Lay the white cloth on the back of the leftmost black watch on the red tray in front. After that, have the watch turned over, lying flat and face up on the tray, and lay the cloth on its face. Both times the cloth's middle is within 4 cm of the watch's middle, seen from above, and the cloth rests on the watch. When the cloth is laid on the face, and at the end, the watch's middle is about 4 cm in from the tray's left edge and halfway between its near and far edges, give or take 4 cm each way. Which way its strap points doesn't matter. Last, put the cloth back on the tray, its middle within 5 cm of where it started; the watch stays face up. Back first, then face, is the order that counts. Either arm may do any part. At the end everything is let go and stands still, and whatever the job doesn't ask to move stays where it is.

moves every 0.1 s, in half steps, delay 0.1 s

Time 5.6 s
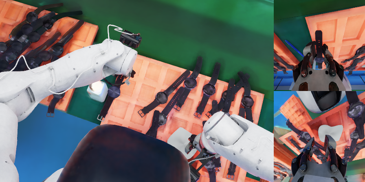C578 R549787267484597482428501570033e606680232 L490798339504599510590500456019e418718299

L502500499500500500482
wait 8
R500516500 L502490499
R500530500504500499500 L506482498
R503540497 L519482493500498500490
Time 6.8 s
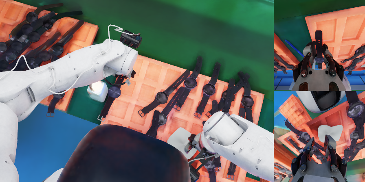C578 R549789267484597483428500570033e605681233 L490797338504599510590500457018e418718299

R502540493501500497500e484494530 L528486489500494500490
R502530495e480482536 L540492482500492500490
R507518497 L542498481500492500490
R507508502501500497467 L538504483500494500490
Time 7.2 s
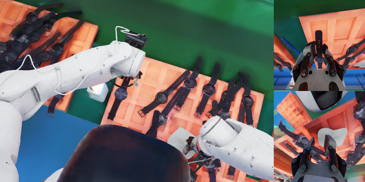C578 R548795266485598484428500570033e603680238 L497795336504599510592500461018e422718300

R503504501500500500467e487478520 L531506486500494500490e529496504
R499502498498500501481e482472524 L519510493e519496503
R507500502499498498491 L508512499
R504500500501500497491 L502512499
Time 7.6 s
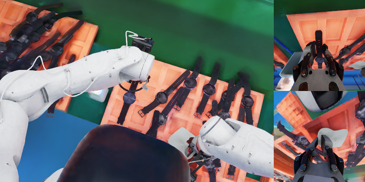C578 R548796266485598484428500569009e601677241 L502796334504599510593500464018e427718300

R503500501501500497491e487482516 L501510497
Re485480517 L499506498498500501522
L499504498498500501522
L499502498500500500518
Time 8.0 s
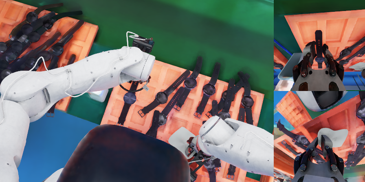C578 R549796267486598485428500569009e599675243 L502798334503599510594501465028e428719300

hold
hold
hold
hold
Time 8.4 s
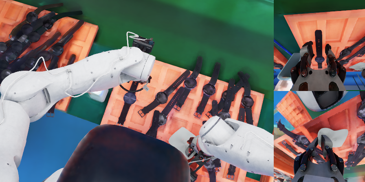C578 R549796266486598484428501569009e599675243 L502798333503599510594500465039e428719300

L500492500
L500484500
L501478502
Re486482514 L501476502
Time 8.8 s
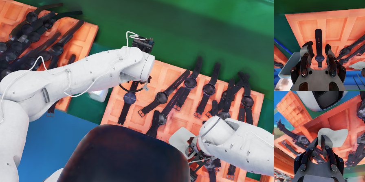C578 R549796267486598484428501569009e599674243 L502796333503599510594500465039e427718300

Re485480517 L501478502
L501482502
L500484500
L500484500
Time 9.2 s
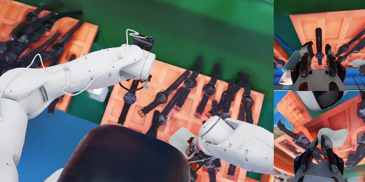C578 R549796267486598485428501569009e597673245 L502792333503599510594500465039e427716301

L501484502e496480512
Re486484514 L501488502e498480512
Re487486511 L498492505
hold
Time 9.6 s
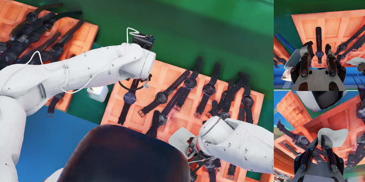C578 R549796267486598485428500569009e596672246 L502790333503599510594500465039e426714303

hold
hold
hold
R502492499493500494492 L497470508507504497500
R503486497486500486492 L492442514514506492500
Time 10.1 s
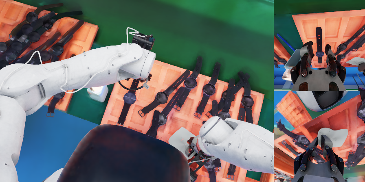C578 R549796266487598483428502569009e595671247 L502789333504599511593501464039e425713303

R503482501485500482492 L492426518516508492500
R500490506491500488492e456474537 L497452510510506494500
R500484506491500488492e446466538 L488456513510510494500
R511476500485500482492 L475448518516516492500
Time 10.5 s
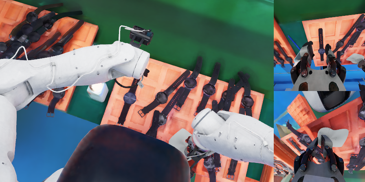C578 R549793265495596474429515569009e588667253 L500778336509598519591500459039e418709305

R508476503487500484492 L475446523516514492500
R498448512496514495492e465442503 L466444522517518489500
R494414517503526501492e479410478 L453438529521524487500
R498418529512528504492 L439442535521526487500
